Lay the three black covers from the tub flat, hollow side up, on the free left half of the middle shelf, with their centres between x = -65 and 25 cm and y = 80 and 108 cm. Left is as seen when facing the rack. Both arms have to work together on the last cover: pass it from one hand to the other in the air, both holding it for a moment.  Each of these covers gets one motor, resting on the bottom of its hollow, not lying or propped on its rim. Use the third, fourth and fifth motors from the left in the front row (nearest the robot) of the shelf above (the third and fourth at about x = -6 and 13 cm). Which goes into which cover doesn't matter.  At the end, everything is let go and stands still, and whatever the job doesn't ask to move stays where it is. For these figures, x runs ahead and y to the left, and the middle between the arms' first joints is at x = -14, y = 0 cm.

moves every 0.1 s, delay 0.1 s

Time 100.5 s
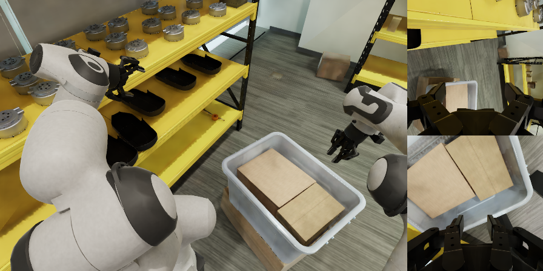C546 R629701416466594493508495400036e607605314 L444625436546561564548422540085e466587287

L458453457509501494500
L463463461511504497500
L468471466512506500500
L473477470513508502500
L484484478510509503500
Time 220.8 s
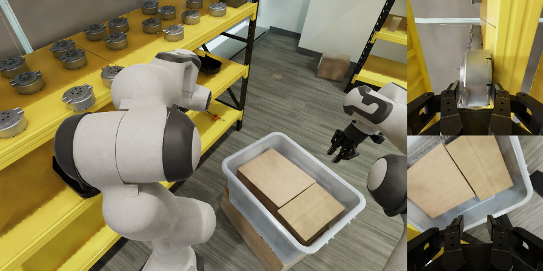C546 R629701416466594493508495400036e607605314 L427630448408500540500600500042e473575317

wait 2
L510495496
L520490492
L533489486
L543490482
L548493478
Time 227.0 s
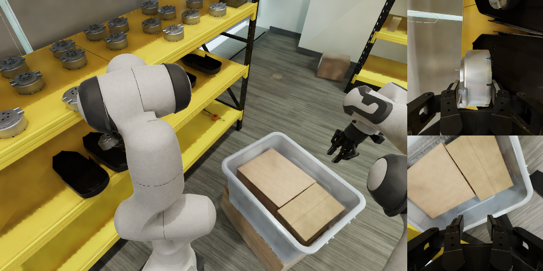C546 R629701416466594493508495400036e607605314 L402703442421546540541589478042e468579355

L502496498
L502496498
L502496498
L502496498
L502497498
L502498497
L502500497
L501501497
L501501498
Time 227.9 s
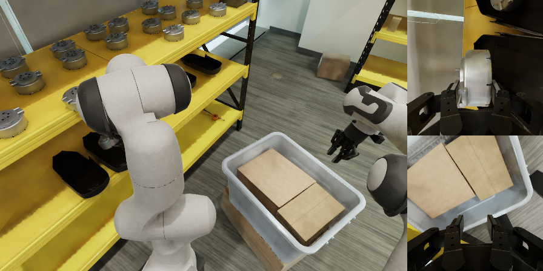C546 R629701416466594493508495400036e607605314 L403702442421546541541589479042e468578354

hold
hold
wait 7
L491509508
L482519515
L479523517
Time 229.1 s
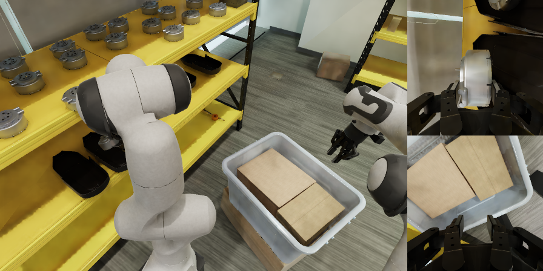C546 R629701416466594493508495400036e607605314 L403702442421546541540589478042e468579354

L472535521
L470542523
L471544523
L474543521
L478539518500499497490
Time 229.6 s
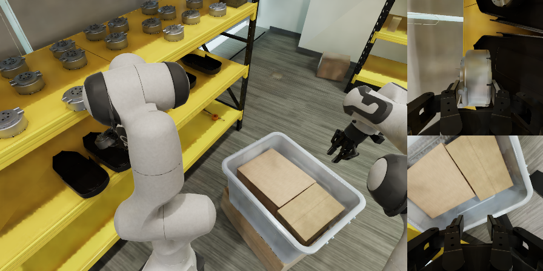C546 R629701416466594493508495400036e607605314 L395709448420544542538590478042e467583365

L484531514500500496490
L486526511501499496490
L488523509501499496490
L488522508501499497490
L491520507501499497490
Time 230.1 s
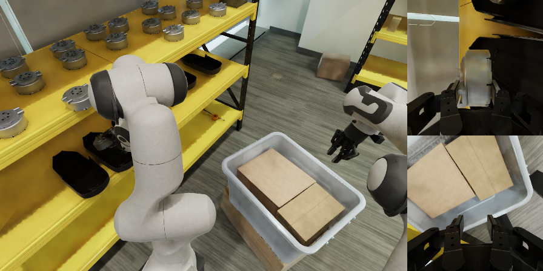C546 R629701416466594493508495400036e607605314 L391714451421544542538590477042e465588373

L491522506501499497490
L492522506501499496490
L491523506500499496490
L490524507500498496490
L492522506500498497490
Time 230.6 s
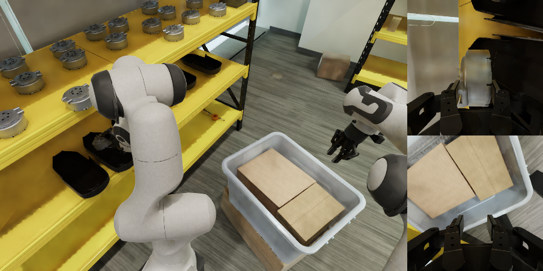C546 R629701416466594493508495400036e607605314 L389716452421544542538590477042e464589375

L493521505501498497490
L496520503501498496490
L496518502501498496490
L496517502501499496490
L496516502501499497490
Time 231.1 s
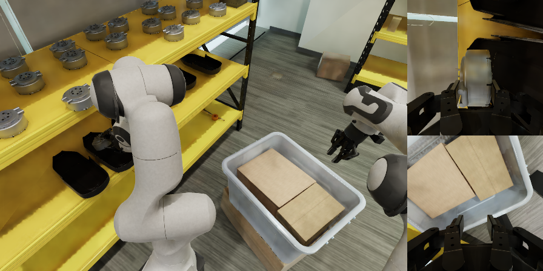C546 R629701416466594493508495400036e607605314 L388718453421544542538590478042e464591377

L496515501500499497490
L497512501
L499507502
L501501502
L501497501
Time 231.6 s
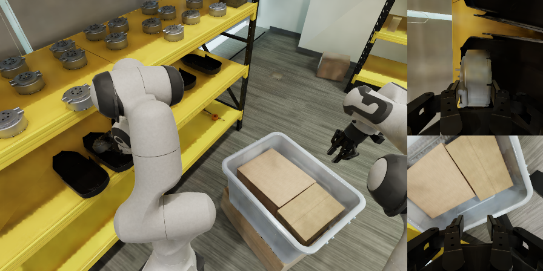C546 R629701416466594493508495400036e607605314 L387722454422547541541588478042e463593380

L502496500
L501496498
L501496498
L501496498
L501496498
L501496498
L501496498
L501497497
L501498497
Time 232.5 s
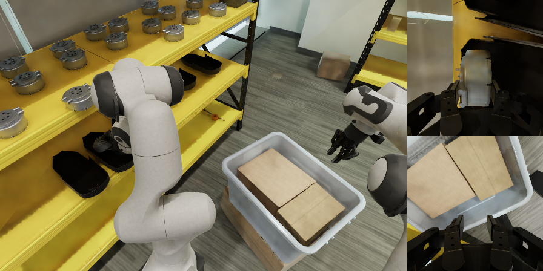C546 R629701416466594493508495400036e607605314 L387722455422546542541589478042e463593380

L501499496
L501500496
L501500497
hold
hold
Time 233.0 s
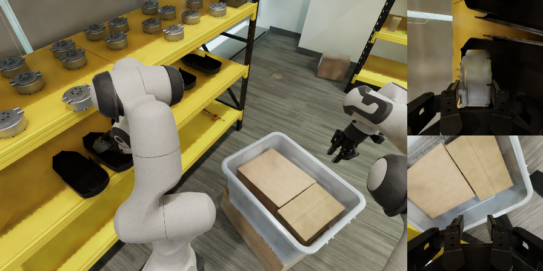C546 R629701416466594493508495400036e607605314 L387722454422547541541588478042e463593379

hold
hold
hold
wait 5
L499499501501500501528
L499499501501500501528
